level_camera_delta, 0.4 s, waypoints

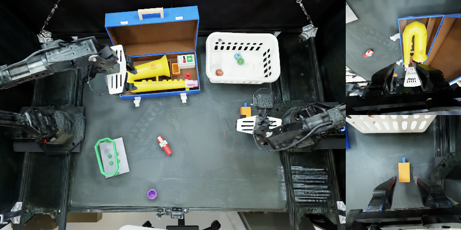R 282 820 171, 1 87 50, 100 0 -1, 49. L -144 673 272, 26 96 5, -6 -3 100, 47. Camera 860, -2 98 22, 100 2 0

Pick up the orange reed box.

R500526516500500500501 L500500500500500500499
